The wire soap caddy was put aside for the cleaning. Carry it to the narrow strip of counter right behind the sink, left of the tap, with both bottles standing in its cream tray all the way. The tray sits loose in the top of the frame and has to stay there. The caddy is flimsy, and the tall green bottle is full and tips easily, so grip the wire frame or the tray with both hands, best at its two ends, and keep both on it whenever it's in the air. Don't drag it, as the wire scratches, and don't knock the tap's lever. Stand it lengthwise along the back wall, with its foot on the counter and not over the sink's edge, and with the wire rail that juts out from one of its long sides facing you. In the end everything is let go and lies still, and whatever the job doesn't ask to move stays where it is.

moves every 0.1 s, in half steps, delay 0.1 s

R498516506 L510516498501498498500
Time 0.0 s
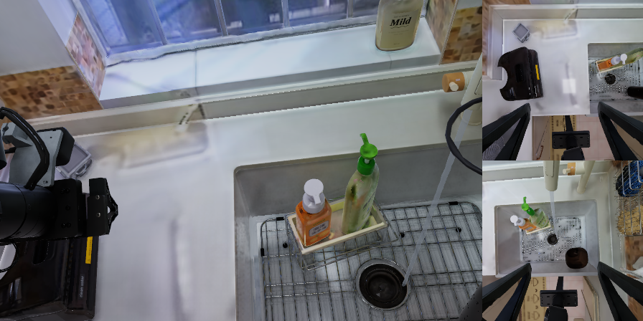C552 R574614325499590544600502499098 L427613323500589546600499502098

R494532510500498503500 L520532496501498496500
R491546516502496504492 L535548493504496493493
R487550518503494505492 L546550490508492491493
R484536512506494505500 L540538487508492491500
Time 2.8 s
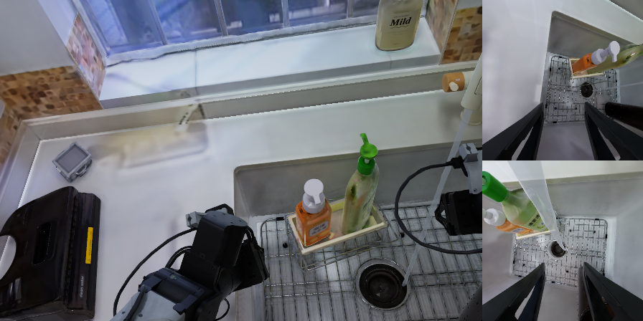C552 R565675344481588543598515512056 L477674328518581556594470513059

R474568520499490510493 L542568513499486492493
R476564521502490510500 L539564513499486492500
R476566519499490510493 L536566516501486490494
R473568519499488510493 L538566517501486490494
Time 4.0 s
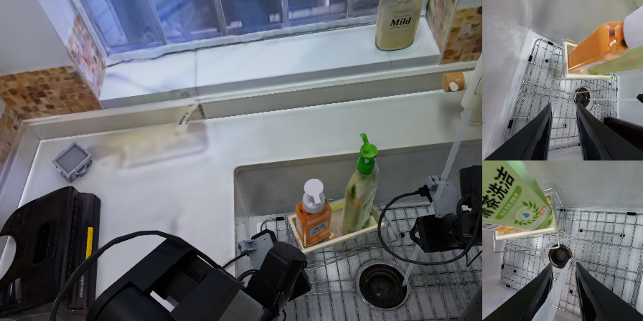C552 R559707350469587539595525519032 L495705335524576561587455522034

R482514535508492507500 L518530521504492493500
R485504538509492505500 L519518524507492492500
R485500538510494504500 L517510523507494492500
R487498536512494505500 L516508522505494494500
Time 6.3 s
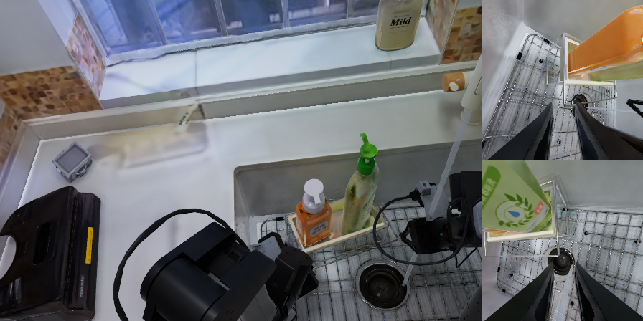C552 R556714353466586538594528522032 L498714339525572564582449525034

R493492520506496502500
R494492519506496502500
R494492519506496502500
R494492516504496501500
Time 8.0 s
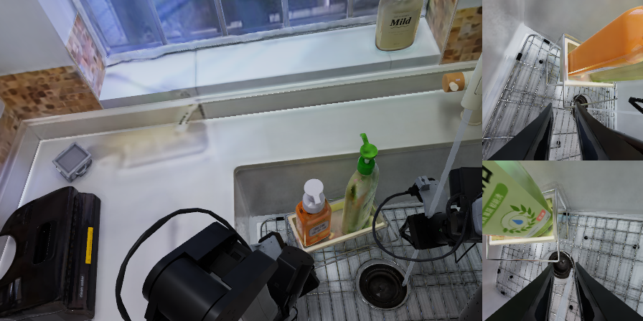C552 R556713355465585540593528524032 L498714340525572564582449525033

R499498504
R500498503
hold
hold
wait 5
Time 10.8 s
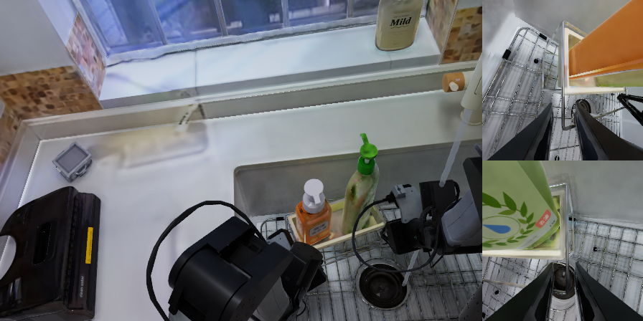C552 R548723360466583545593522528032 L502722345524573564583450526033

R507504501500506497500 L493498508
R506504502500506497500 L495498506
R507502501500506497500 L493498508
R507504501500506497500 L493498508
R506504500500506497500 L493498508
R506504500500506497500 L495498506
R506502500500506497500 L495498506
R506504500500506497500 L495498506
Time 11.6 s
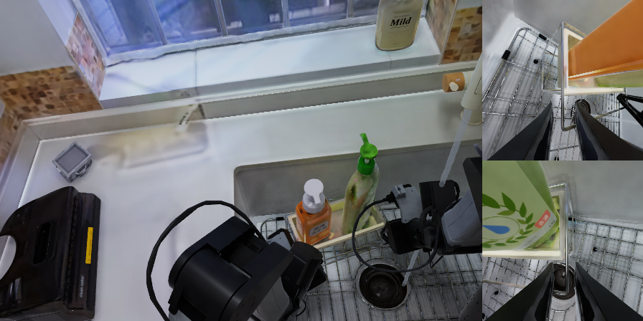C552 R548723360467583545593522528032 L502722345525573564583450526033

R507504501500506497500 L495500506
R507502501500506497500 L492496509
R509502502500506497500 L489494512
R509504502500506497467 L492496512501500498467
R507506504500506497467 L498498511501500498467
R507510501498506496490 L502500510500502497490
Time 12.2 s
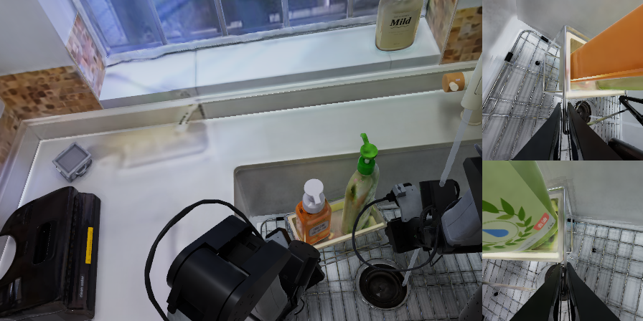C552 R548723361467582546594523527007 L501722346524572564582449526007

R504512498498502496494 L499502510500502500494
R504510498498502496494 L498500509500502500494
R505508497498502496494 L498498506500502500494
R504492501501502496494 L496484510501500498494
R505476507 L495468514503500500494
R505452515505500497494 L496446520506498500494
R503426527510498495494 L495422530508498499494
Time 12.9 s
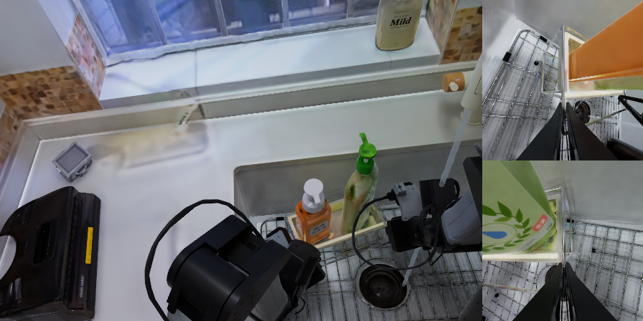C552 R548723361467583545594523526007 L502721346524573564582449527007

R502404534514498496494 L495402536514498499494
R501386544521496497494 L494386546520496499494
R499372550528496498494 L490374547527494500494
R496358553535494499494 L491362550533494499494
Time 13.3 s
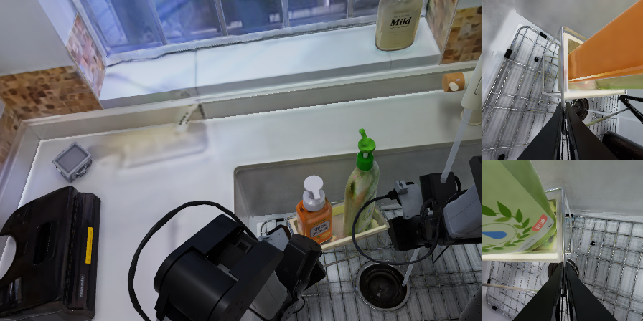C552 R549719358469587539594524523007 L502717343525577558583452528007

R497368555537494498494 L491376553534492498494
R497374543534496498494 L490380545531496498494
R497384524530500499494 L489386530525498498494
R498386514527502500494 L487386523523500499494
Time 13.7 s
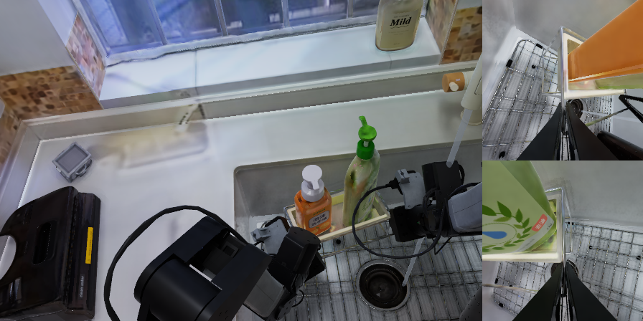C552 R548711359469585542594523524007 L501709345525574562583450526007

R497386516528502498494 L489386525524500497494
R499398526530498497494 L491400532524498497494
R499412531528498498494 L491414535524496497494
R501422533527498497494 L494424534523496499494
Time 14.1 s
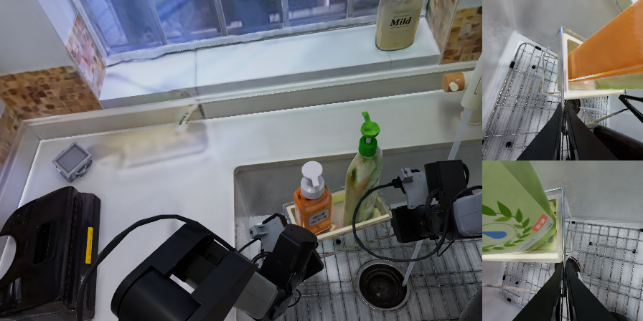C552 R548706357470585544595523522007 L501704343526574562583450524007

R501426533527498497494 L492426533521496497494
R499426534527496497494 L494426534521496497494
R499424534527496497494 L492426536524494497494
R500424537527496497494 L492426536524494497494
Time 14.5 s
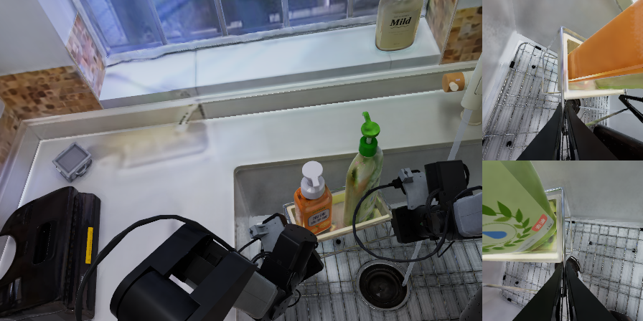C552 R548706357470585543595522522007 L501705343527574561583450524007

R500424537527496497494 L492426536524494497494
R500424537527496497494 L492426536524494497494
R500422537527496497494 L492424536524494497494
R500422537528496498494 L492424536524494497494
R500426537527496497494 L492426536523494499494
R499428534525496498494 L492428536523494499494
R500500500500500500494 L500500500500500500494
hold
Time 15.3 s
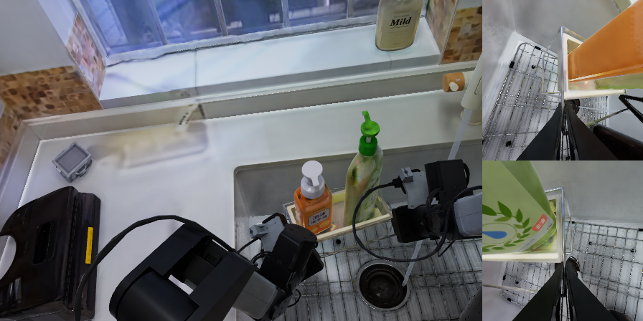C552 R549705357470585543595522522007 L501704343527574561583450524007

R499496504 L499494504
R497484513507498501494 L498484511507498501494
R497474519511498502494 L497474519511498502494
R497472521511498502494 L497474519511498502494
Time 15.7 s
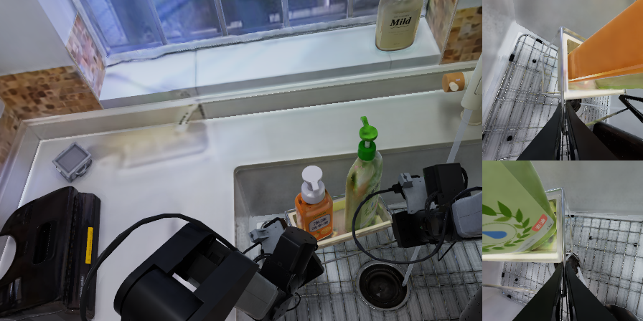C552 R549708355471587540595522520007 L501707341528577558583450526007

R496472520511498502494 L497474519511498502494
R497464519516498503494 L500464516516498503494
R500454516519498506494 L501452514517498505494
R499434513520498507494 L498432511522496506494
R497412513523496507494 L497410513523496507494
R487374518527498508494 L487374521527498505494
R480344525532500506494 L481346531533500505494
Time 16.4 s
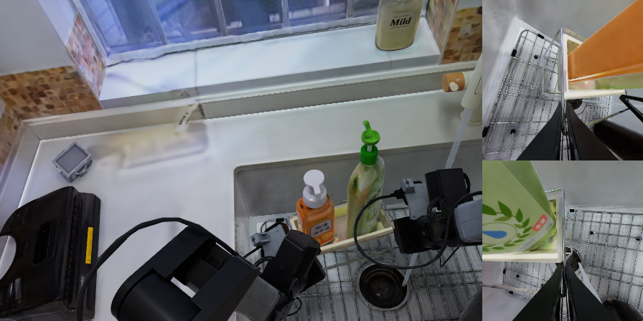C552 R549707350471588538595523518007 L502705337527579555584453526007

R482362532532500506494 L484366534533500505494
R475358529533504508494 L472360534533504505494
R465358512527510508494 L459356528529510504494
R462356510527512508494 L456354528529512504494
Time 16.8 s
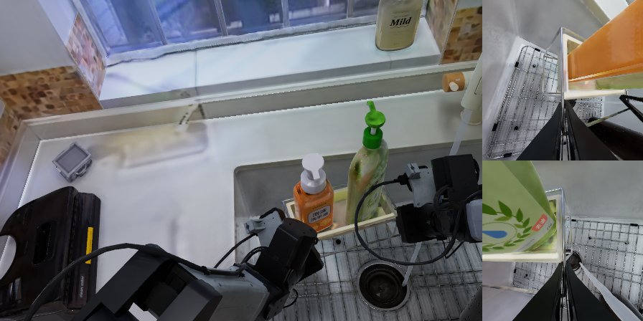C552 R547692350471586543596524517007 L499690338527576559585453522007

R466354521532512506494 L461356538533512502494
R472364523532510506494 L467366538533512502494
R473374519529510504494 L468372533528512501494
R463348518530514505494 L460348537530514502494
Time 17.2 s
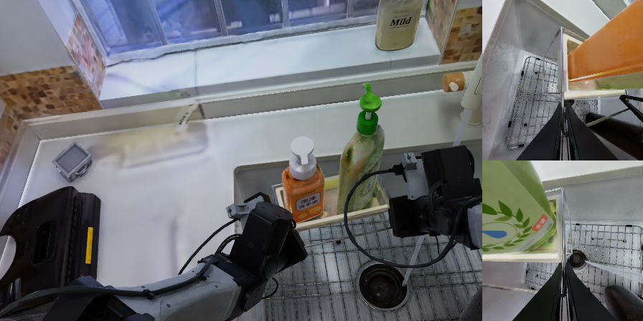C552 R542680348473584547596524513007 L494678339530574560587452515007

R472360526531512504494 L470360540531512501494
R466328536538514502494 L464332551538514499494
R477348544538510502494 L474350554538510499494
R467342543538512502494 L465344555537512498494
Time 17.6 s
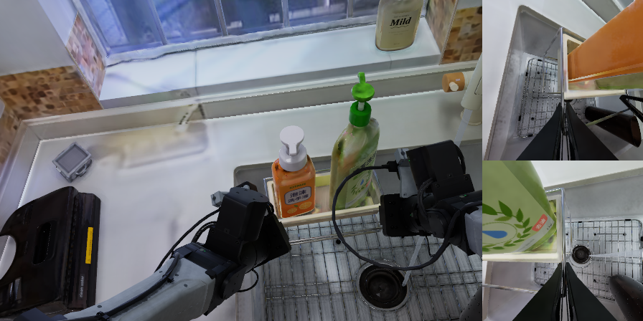C552 R537670345476584548597524506007 L488668340533575557588453510007

R480366544536508502494 L478368550534508498494
R470358540534510501494 L468360549532512496494
R469364550533510499494 L469366563532512496494
R467366562533512499494 L465368576532514496494
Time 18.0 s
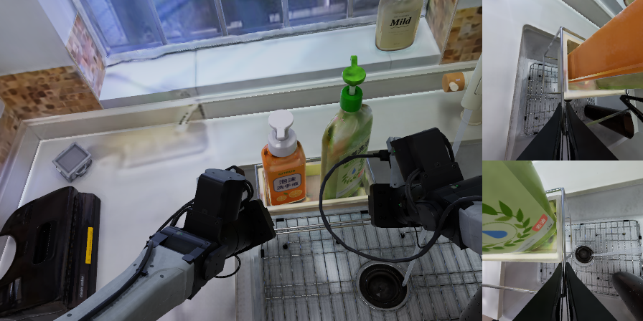C552 R533664346479585548597523501007 L484662342536576554588453507007

R477378587534510501494 L477380596534510495494
R487404600530506499494 L487404606530508497494
R494428607524504500494 L496426608522506496494
R497434609521502500494 L500434606520504496494
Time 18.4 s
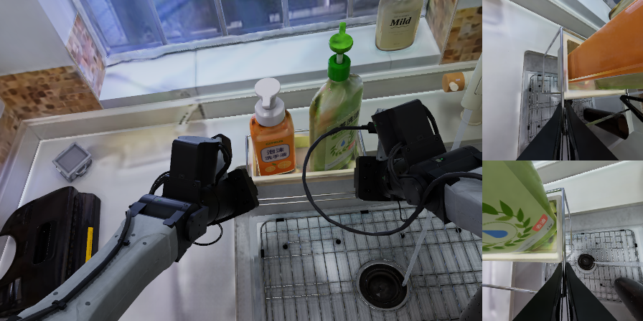C552 R530657357481582553597523499007 L481655355539573556588452501007

R496428595523500501494 L499428589522502496494
R495414600526498501494 L498414594527502494494
R494406607528498501494 L499408601528504495494
R493408603530498502494 L499406598528504495494
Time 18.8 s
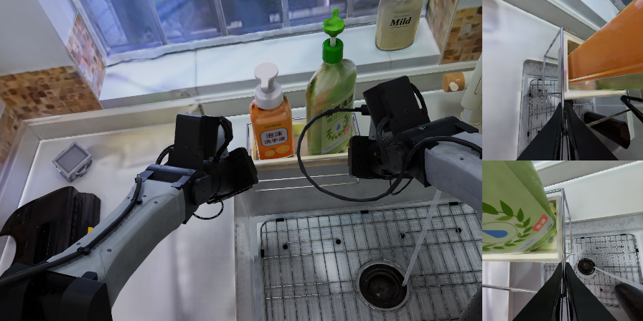C552 R530658369482584552598522498007 L481657367539574555588452503007

R494410604528498501494 L499408598528504495494
R494410604526500501494 L499410601527504494494
R493410595527500502494 L500410591528504495494
R495410591527500502494 L500410588528504495494
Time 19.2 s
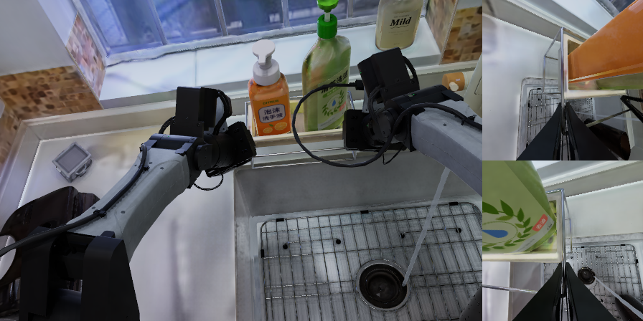C552 R530657382483583553598521498007 L480656380539573556587452502007

R496410590527500502494 L499410587527504497494
R493418595529500504494 L499418592530504497494
R493430590529500504494 L497430585531504495494
R494452567524500503494 L496452563527504497494
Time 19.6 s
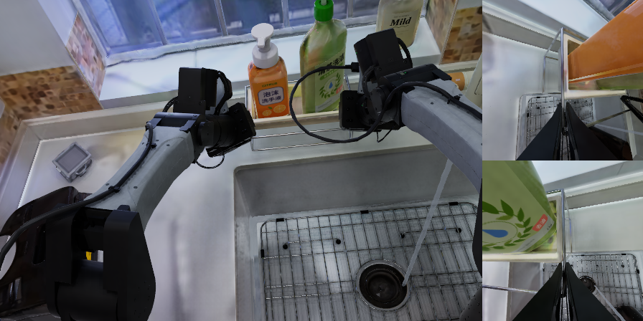C552 R529658392483582554598521499007 L480657390539573557587451502007

R495468551521500503494 L496470547522504496494
R495468539521500503494 L498468536524504497494
R495464530523500504494 L499462528524504497494
R496460523520500504494 L497460521523504499494
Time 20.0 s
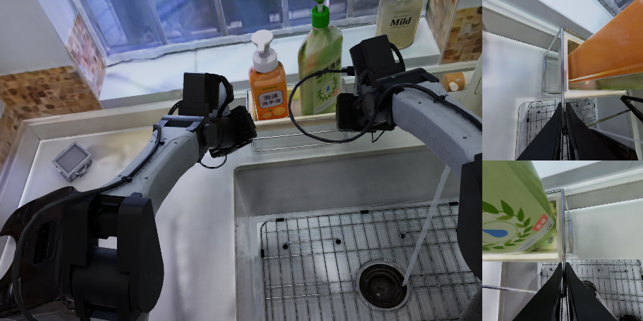C552 R529664396483582554598520500007 L480664394539572557587451502007

R497468516517500505494 L497466516518504497494
R498478509512500505494 L498476509513504498494
R498484506507500504494 L497482503510504498494
R495488503505500504494 L497484500507504498494
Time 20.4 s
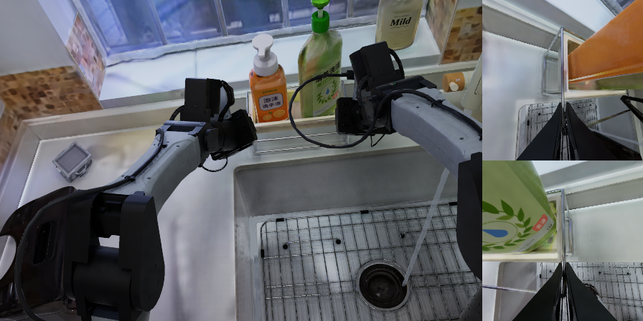C552 R529668395483582554598520499007 L480667393539573557587451503007

R493494502503500505494 L496488499504502498494
R494506498499500507494 L495498493500502500494
R494516495496498507494 L495508490497502500494
R492518493495498506494 L495510490
R489526491493498508494 L495516488496502499494
R489532488491498508494 L495522485494502500494
R491538486491498508494 L493526483492502501494
R489542485488498508494 L495530482492502501494
R489544485488498508494 L495530482492502501494
R488536487491498508494 L493524483493502502494
R489530488491498508494 L495518485
R489530488491498508494 L495518485
R489530488491498508494 L495518485
R489532488491498508494 L495518485
R489530488491498508494 L495518485
R489530488491498508494 L495518485
R488530489491498508494 L495518485
R489530488491498508494 L496518486
R489530488491498508494 L495518488
R489530488491498508494 L493516486
R488530489491498508494 L495518488
R488530489491498508494 L495516488
R489530488492498506494 L495516488
R491530489492498506494 L495516488
R494482495503498505540 L495472493506500500540
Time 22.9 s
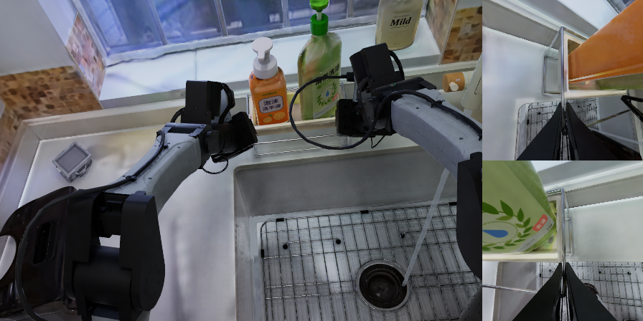C552 R529668395483582554598521500007 L480668393539573556587451503007

R499434502516498503540 L496428499516498500540
R506414500517500502527 L493406499518498500528
R514400496515504498500 L493380499520500499505
R518388492514504496500 L490368496518500497500
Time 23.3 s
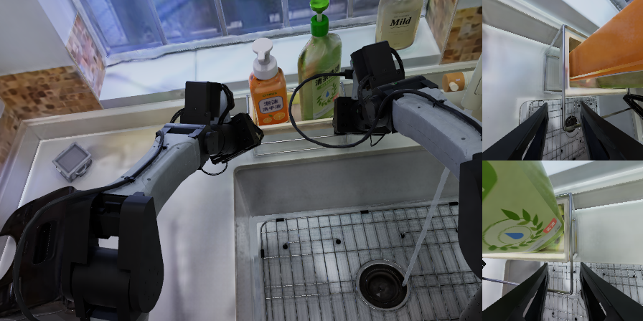C552 R527664395478581555597525503048 L479665391538574556588452504049

R519382493512506495500 L489366498518500497500
R518376495517506496500 L487360499518500497500
R518370492520506496500 L487356494521500497500
R517382475517506496500 L493366481522500496500
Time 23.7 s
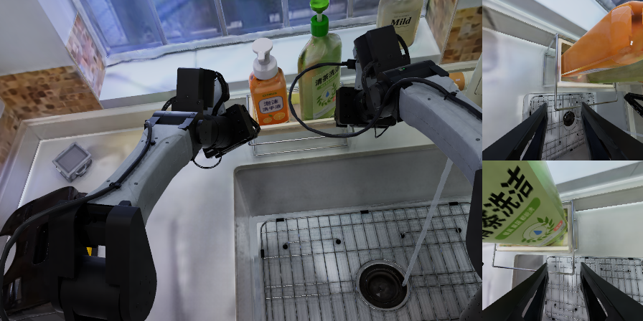C552 R528655392478582553597525503048 L478656388538575554588453504049

R515398465517506496500 L498382472522500496500
R516418469515506495500 L501406472517500496500
R518450465510506495500 L505440464510500498500
R513476464505506494500 L508464464507500498500
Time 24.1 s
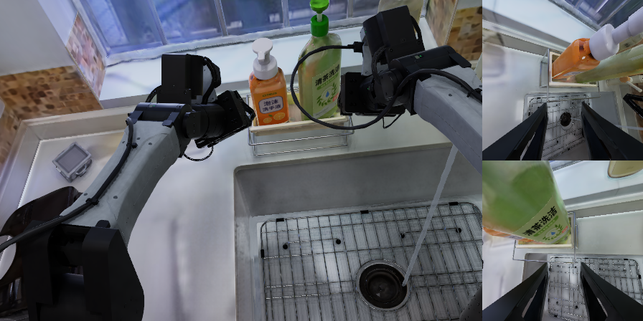C552 R528643388476578558597526504048 L477644385539571559587451501049

R512488465504506493500 L508470464507498498500
R511482470505508494500 L512460471510500498500
R514472475508508494500 L514450478513500498500
R514470478508508494500 L513450479514500496500
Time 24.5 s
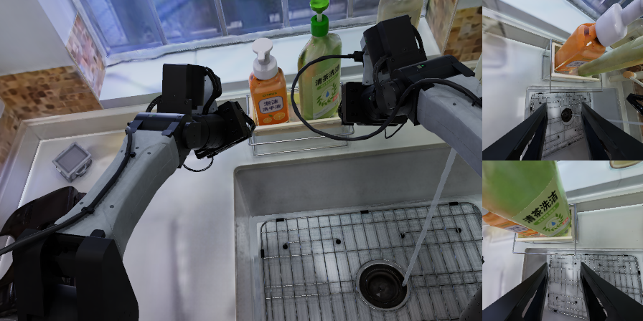C552 R528645383476579556597525505048 L478647380538573558588453502049

R516474479508508494500 L512454481511498496500
R514478478508510494500 L513458479511498496500
R516480479505510494500 L513460482511498496500
R516478485505510494500 L510458485510498495500
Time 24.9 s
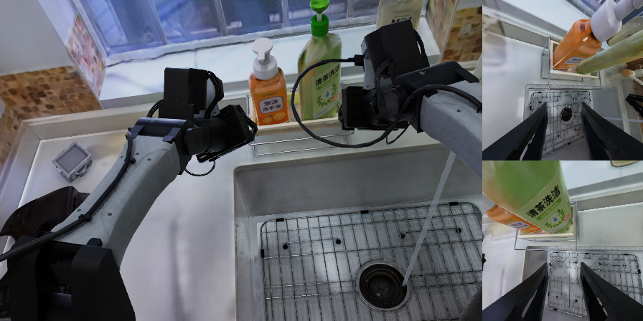C552 R527645381476579556596526506048 L479647378537572558588453502049

R518476492508510494500 L508456491510498495500
R518478492507510492500 L505454494511498496500
R518478492507510492500 L505454494511500496500
R519476493508510494500 L505454494511500496500
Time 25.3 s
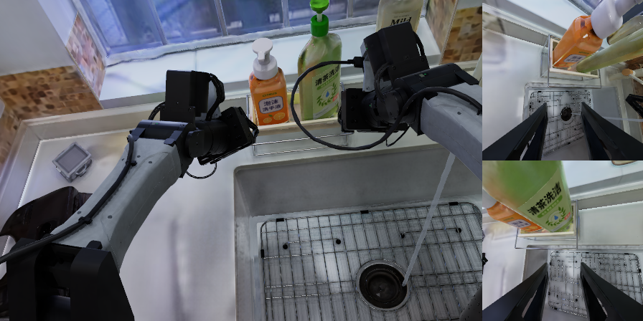C552 R527645380475579556596526506048 L479647378537572558588453503049

R519476493507510492500 L508454494511500496500
R519476493507510492500 L508454494511500496500
R520474496508510494500 L508454494511500496500
R518474495508510494500 L507454495511500496500
R518476495507510492500 L507454495511500496500
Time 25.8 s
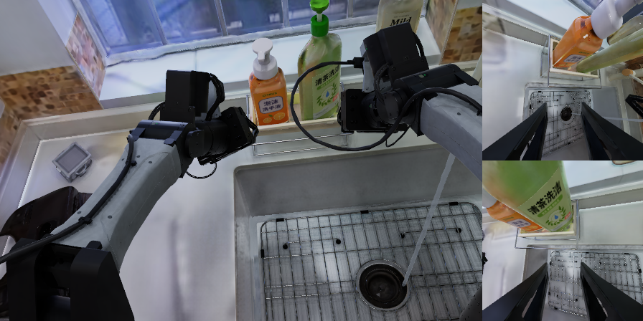C552 R527645380475579556596526506048 L479646378537572559588453502049

R520476496507510492500 L505462494510500495500
R520474496508510494500 L505470497508500497500
R520474496508510494500 L505476497505500497500
R518476495507510492500 L505476497505500497500
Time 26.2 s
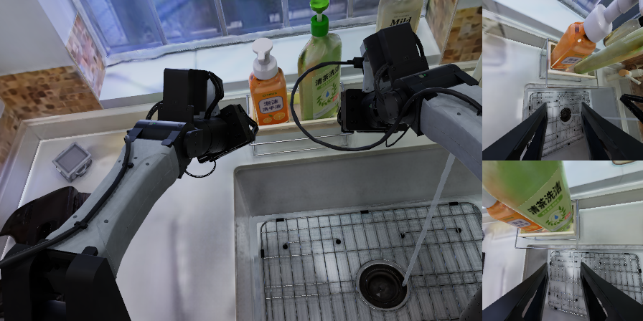C552 R527645380475579556596526506048 L479644377538571560588452501049

R518476495507510492500 L505474497505500497500
R520476496508510494500 L505474497505500497500
R520474496508510494500 L505474497505500497500
R521476494507510492500 L505474497505500497500
R519476493507510492500 L505474497505500497500
R519476493507510492500 L504476498505500497500
R521476494507510492500 L504482498
R521476494507510492500 L503492500
R519476493507510492500
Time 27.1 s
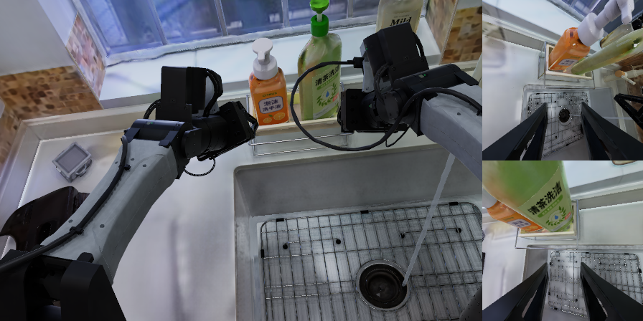C552 R527645380475579556596526506048 L479641377538569561587451501049

R518476495507510492500
R521476494507510492500
R521476494507510492500
R519476493507510492500
R521474494507510492500
R519476493507510492500
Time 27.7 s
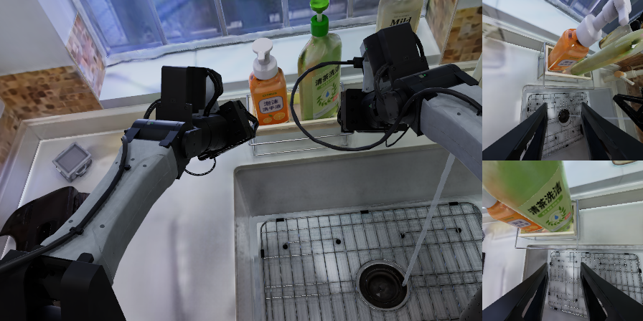C552 R527645380475579556596526506048 L480641377538569561587451500049

R520474496508510494500
R521476494507510492500
R521476494507510492500
R519476493507510492500
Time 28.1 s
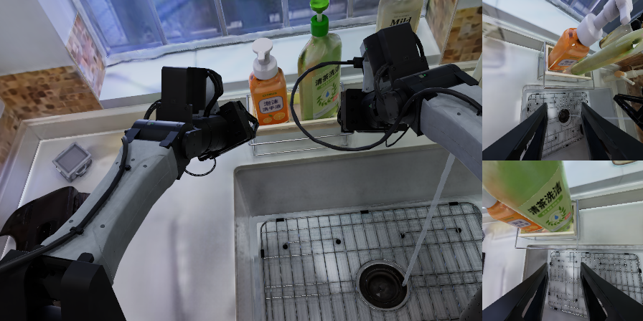C552 R527645380475579556596526506048 L480641377538569561587451500049

R519476493507510492500
R521476494507510492500
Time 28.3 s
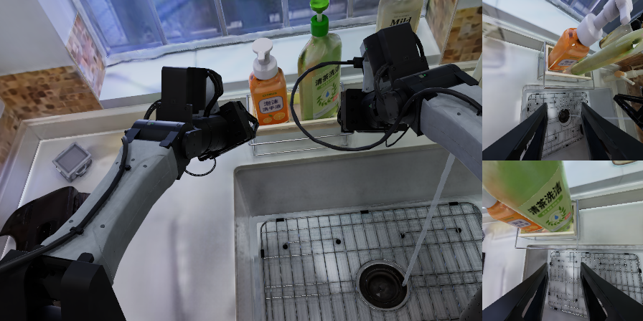C552 R527645380475579556596526506048 L480641377538569561587451500049

done
